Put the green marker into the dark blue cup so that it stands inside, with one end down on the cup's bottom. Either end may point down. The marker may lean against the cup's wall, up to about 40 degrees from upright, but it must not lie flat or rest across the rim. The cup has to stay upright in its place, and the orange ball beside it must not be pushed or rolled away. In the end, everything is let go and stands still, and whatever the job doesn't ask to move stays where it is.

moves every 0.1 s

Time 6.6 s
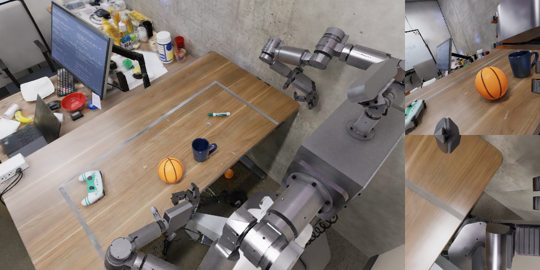C552 R622736499479596521435471570124e620656470 L469735355436536568573499568129e494722274

R497501501500498501500e500501500
R488501503499493502500e498503497 L499498501
R477502506499487504500e497508496 L499498501
R466504507498481506500e496510494
R457504505497475507500e495512492
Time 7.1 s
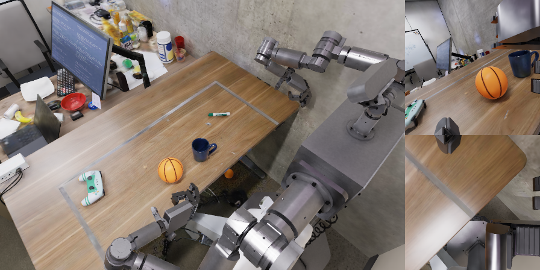C552 R611738502468594511423467555123e619660469 L469735355436536568573499568127e494722274

R453504501497471507500e494513489
R448503495496468507500e494515488
R445501487495466507500e495516489
R447499481496465505500e495516489
R450497476497466504500e496516488
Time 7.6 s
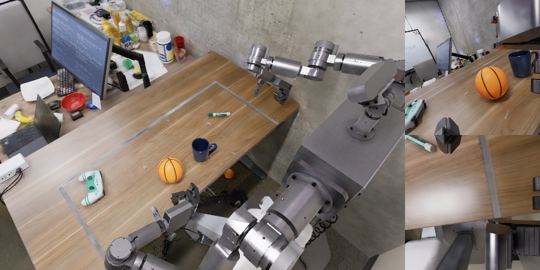C552 R587739498459590483409461511123e617667465 L468735355436536568573499568127e494722274

R457496473497468503500e497515489
R463495473498471502500e498513491
R471495475499476501500e497511491
R479496479499482501500e498508493
R488497486500489501500e499504496
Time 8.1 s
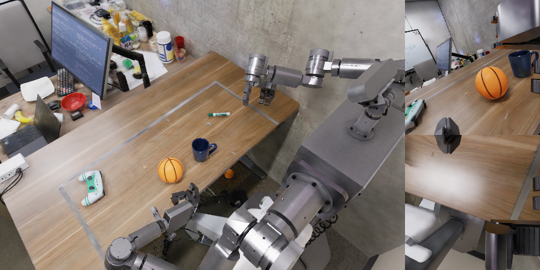C552 R569737486470587462416457468123e616674461 L468735355436536568573499568127e494722274

R495498494500496500500e499501498
R498499497
R499499498
R499499498
R499499498
R499499498
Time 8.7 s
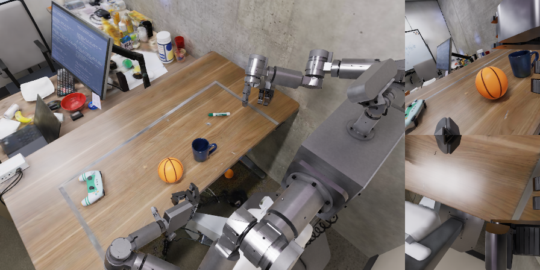C552 R568737485471587461416457466123e616675460 L468735355436536568573499568127e494722274

hold
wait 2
R495502501503495501495
R490504502506491501495
R480509504511482502485
R471512506515475503481
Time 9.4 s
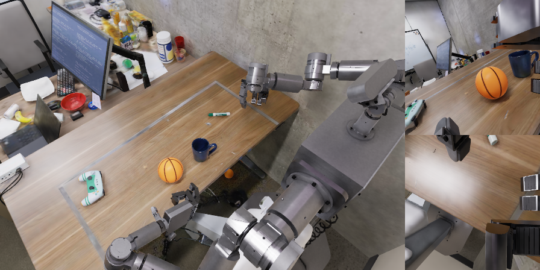C552 R562740486476591467426460445092e617679460 L468735355436536568573499568127e494722274

R467514505517471503487
R466515506518469502479
R467516505518469502496
R468515505518469503490
R473514506517471502500
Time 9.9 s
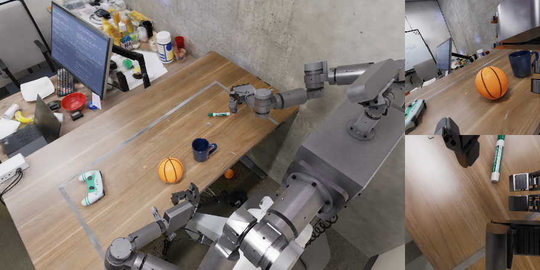C552 R544747488485598487472484405058e622689462 L468735355436536568573499568127e494722274

R476513506517472502500
R483510505512480502500
R490508504508487500500
R495503502504494500500
hold
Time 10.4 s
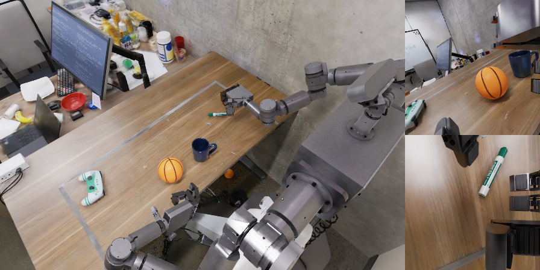C552 R537751490485599499499499400059e627694466 L468735355436536568573499568127e494722274

hold
hold
R500508505502497500496
R499515510504495500500
R501526517506492499487
R501534521508489499489
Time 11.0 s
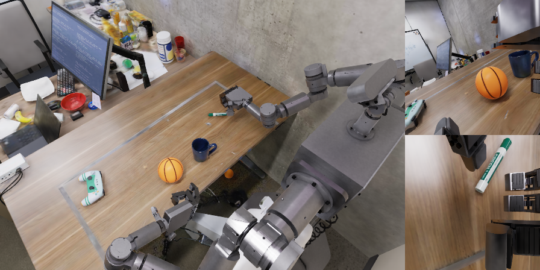C552 R537759495484599504508506401039e629696467 L468735355436536568573499568127e494722274

R502531517506492498505
R501524509504495498500
R500516504
R499511500
R500508499499500500489
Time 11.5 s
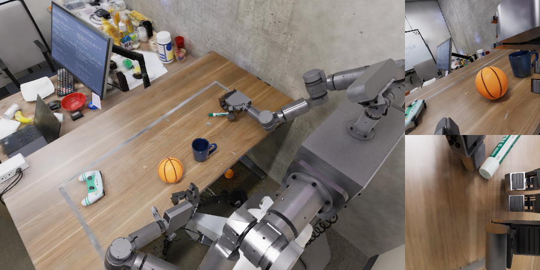C552 R538769500485599509515511402032e630701463 L468735355436536568573499568127e494722274

R501507498499501500489
R501506499500501500496
R500506498500500500494
R500505499500500500496
R500503500500500500495
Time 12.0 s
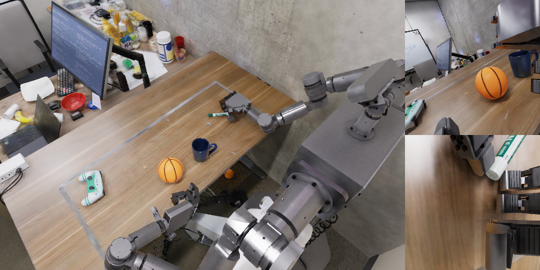C552 R537771500485598509514511402015e629702461 L468735355436536568573499568127e494722274

R500502500500500500496
hold
R500501499500500500505
R500501499500500500508
R500501500500500500506
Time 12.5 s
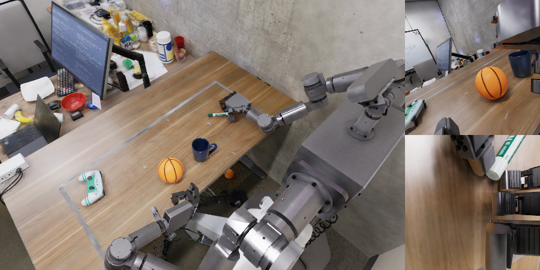C552 R537771500484598509514511402010e629702460 L468735355436536568573499568127e494722274

R500501500500500500505
R500500500500499500506
R500500499499499500506
R500501499499500500506
R500501500500500500505
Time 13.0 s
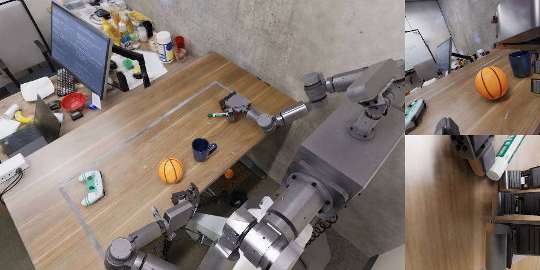C552 R537771499484598508514511402010e629702460 L468735355436536568573499568127e494722274

R501500500500500499505
R500500500500500500505
R500501500500500500506
R500501500500500500506
R500500499500500500505
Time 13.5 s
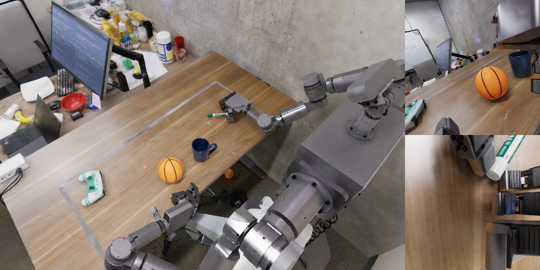C552 R537771499484598509514511402010e629702460 L468735355436536568573499568127e494722274

R500500499500500500505
R500500500500500500505
R500500500500499500505
R501500500499499500506
R501501500499500499506
R500501500500500499505
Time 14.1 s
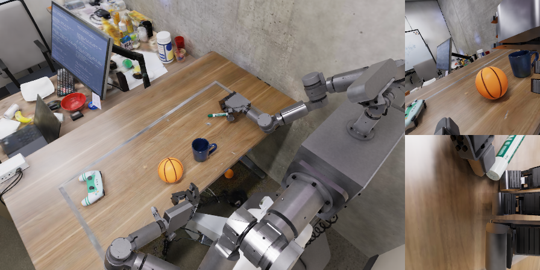C552 R537771499484598508514510402010e629702460 L468735355436536568573499568127e494722274

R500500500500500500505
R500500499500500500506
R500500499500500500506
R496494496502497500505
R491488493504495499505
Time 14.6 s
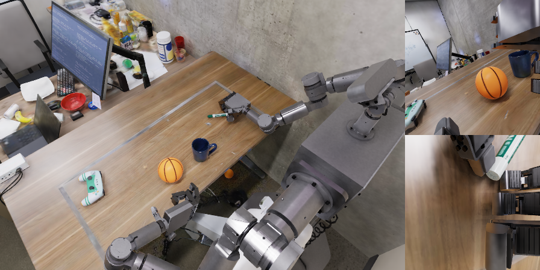C552 R537771498485598509516511402010e629702460 L468735355436536568573499568127e494722274

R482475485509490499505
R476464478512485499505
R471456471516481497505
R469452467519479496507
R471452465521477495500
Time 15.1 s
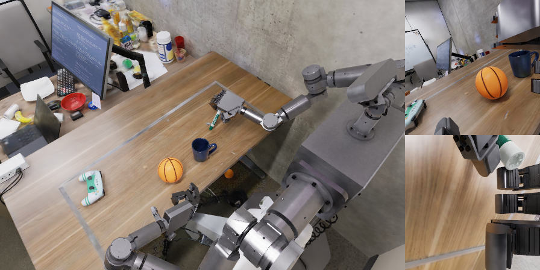C552 R522750484484594532547535419006e627694466 L468735355436536568573499568127e494722274

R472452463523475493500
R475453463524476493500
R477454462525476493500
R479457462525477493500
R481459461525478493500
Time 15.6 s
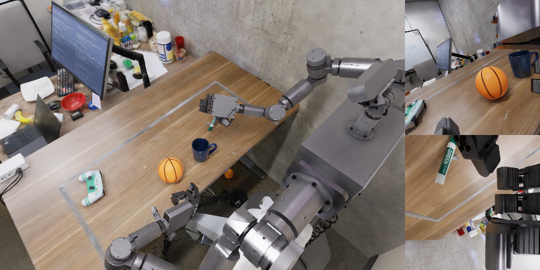C552 R510726465475573563579554469006e623675471 L468735355436536568573499568127e494722274

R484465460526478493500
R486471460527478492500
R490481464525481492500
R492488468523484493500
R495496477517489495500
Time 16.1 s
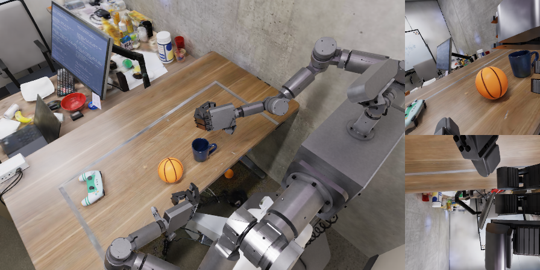C552 R503715445458546578587544521006e618658467 L468735355436536568573499568127e494722274

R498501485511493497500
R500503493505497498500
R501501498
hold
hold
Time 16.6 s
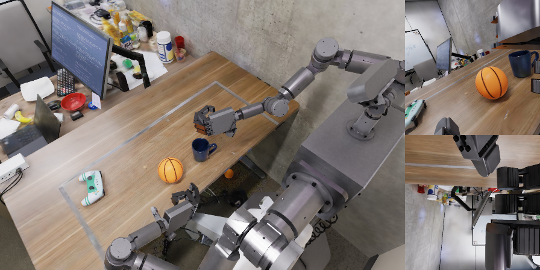C552 R503716443455541579587540528006e617657464 L468735355436536568573499568127e494722274

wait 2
R502504505496502501505
R503507509492505502505
R507515517484510504515
R511521524477515505514
R514526529475518506520
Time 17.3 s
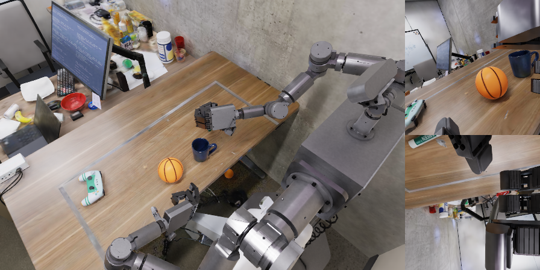C552 R506722451466559573587550500026e620666468 L468735355436536568573499568127e494722274

R515526529474520507515
R517526529474521507520
R517526529474522506515
R518526529475523506517
R518526529475523506512
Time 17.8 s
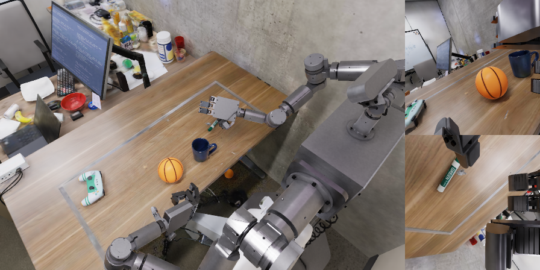C552 R515735466481586548568547444057e624684469 L468735355436536568573499568127e494722274

R519526529475523506505
R520526529476524506500
R521526527478523506500
R520526526480522505500
R515521520486516503500
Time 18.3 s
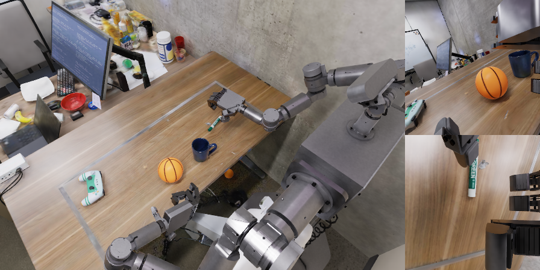C552 R525748481485597518533522408059e626693465 L468735355436536568573499568127e494722274

R511515513491510502500
R506507506496505501500
R502502501
hold
hold
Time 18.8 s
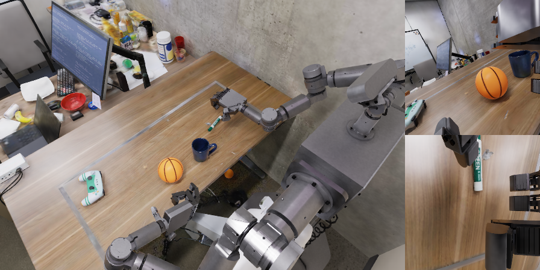C552 R527751484485598513526517405059e627695465 L468735355436536568573499568127e494722274

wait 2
R499500499500494501500
R497501498500489502500
R496502498500480502500
R494502496501471502500
R496502498502471502500
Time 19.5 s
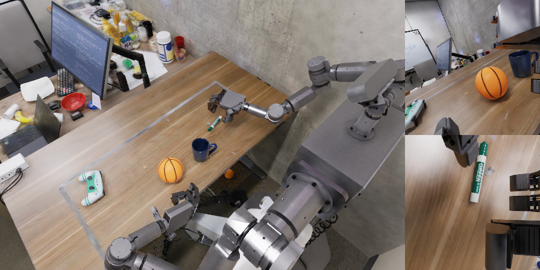C552 R524752481477597505556517419059e634692476 L468735355436536568573499568127e494722274

R496502498502473502500
R497502498502479502500
R498502500502484501500
R498501500501489501500
R499501501502494500500
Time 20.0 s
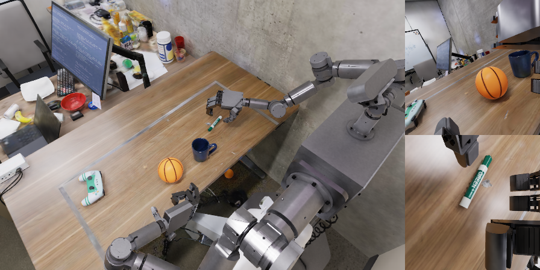C552 R522752479473596497577520440059e638690482 L468735355436536568573499568127e494722274

hold
hold
hold
hold
R501505505502500498500
R502511510504500496500
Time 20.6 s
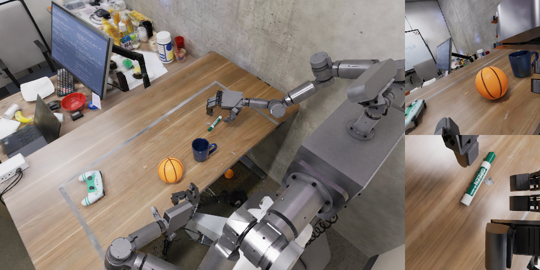C552 R523754481476597499579519441059e638690481 L468735355436536568573499568127e494722274

R502519519506500492486
R503526527507500488486
R503524523504501490500
R502520515501502493495
R501515508500501496494
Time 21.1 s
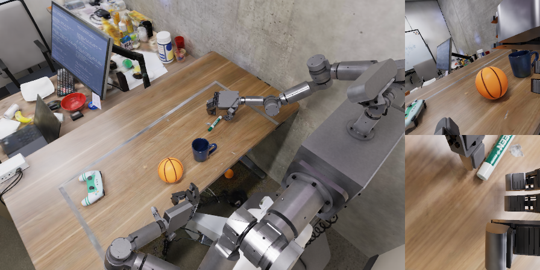C552 R524765492491599506580511441039e634690478 L468735355436536568573499568127e494722274

R501512504
R500509502
R500507501
R499506498500500500491
R498507496500499500491
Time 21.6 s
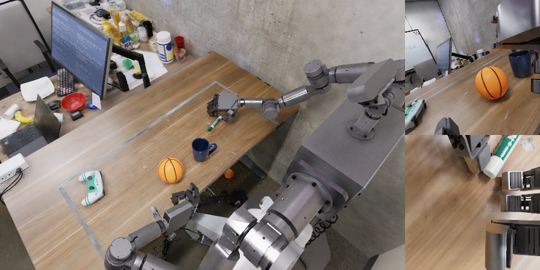C552 R524770492491599505580510441026e632693474 L468735355436536568573499568127e494722274

R499506497500499500496
R500505499501500500494
R500505500500500500493
R500504500500500500495
R500503500500500499496
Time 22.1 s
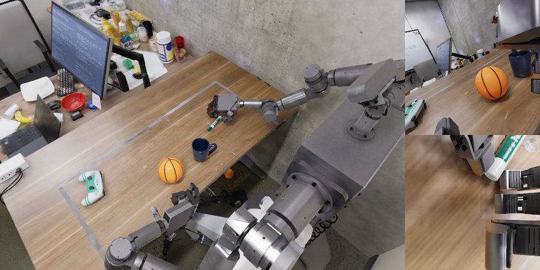C552 R524771492490599505580511441015e631695471 L468735355436536568573499568127e494722274

R501501498
hold
R501500499499500500506
R501501500500500500505
R500501500500500500505
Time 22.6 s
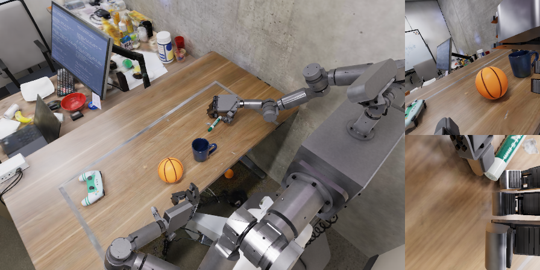C552 R524771492491599506581511442010e631695471 L468735355436536568573499568127e494722274

R500500500500500500505
R500500500500500500505
R500501499500500500505
R501497500500500500505
R501492500500500500505
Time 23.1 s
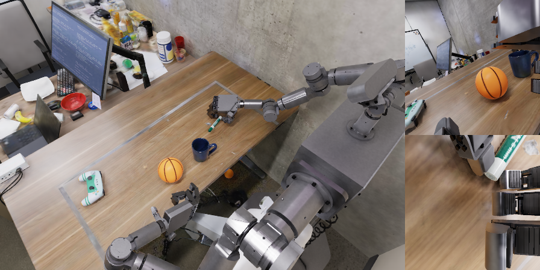C552 R524771491491599507581511442010e631694472 L468735355436536568573499568127e494722274

R500490500500500500505
R499488499500500500505
R499492499499500500505
R500498500499500500505
R500500501500500500505
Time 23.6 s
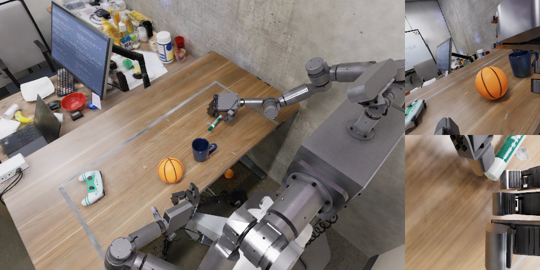C552 R524767490492599505581510442011e633691476 L468735355436536568573499568127e494722274

hold
R500499500500500500505
R500500500500500500505
hold
hold
hold
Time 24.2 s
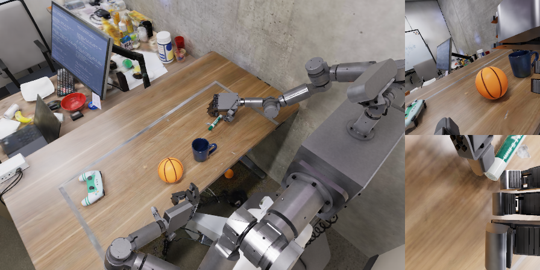C552 R524767491492600505581510442011e633691476 L468735355436536568573499568127e494722274

hold
R496493496502498501500
R493487493505495501500
R487473486510490502500
R482462480514486502500
R479453475516484503500
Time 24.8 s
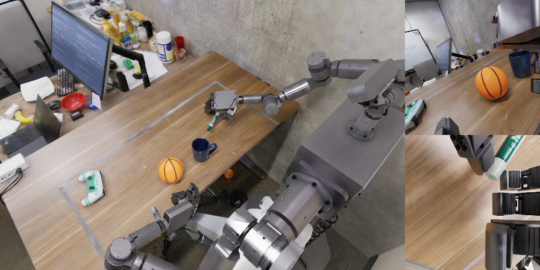C552 R518755484487597520589520458011e631684478 L468735355436536568573499568127e494722274

R478448472519482504500
R478446470521482505500
R478447469522483505500
R478450464523484505500
R478452461526484505500
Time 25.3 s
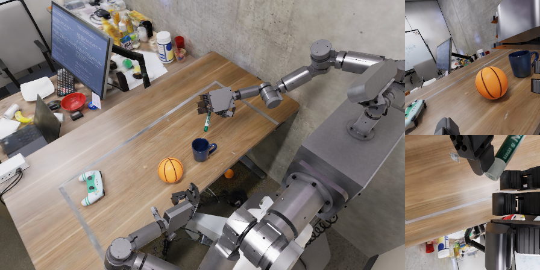C552 R506727467468581550593537500011e625667477 L468735355436536568573499568127e494722274

R479461458528484504500
R479469456530484505500
R482480458528486504500
R486487462525489503500
R492495474518492502500
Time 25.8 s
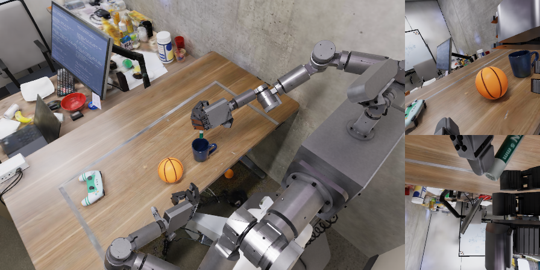C552 R497715446448547571585533541011e618658466 L468735355436536568573499568127e494722274

R495502484511495501500
R497502493505498501500
R500501498
R500500500
hold
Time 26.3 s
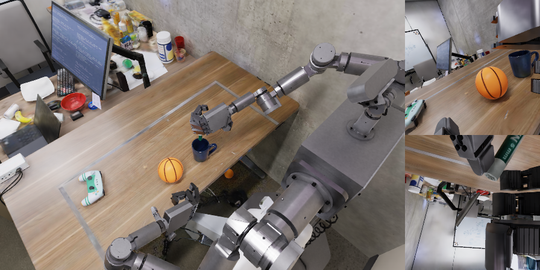C552 R496715444445541573584531546011e616658463 L468735355436536568573499568127e494722274

hold
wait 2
R500506495504499500500
R499512490507497500500
R498522481513495500500
R497528474519493501500
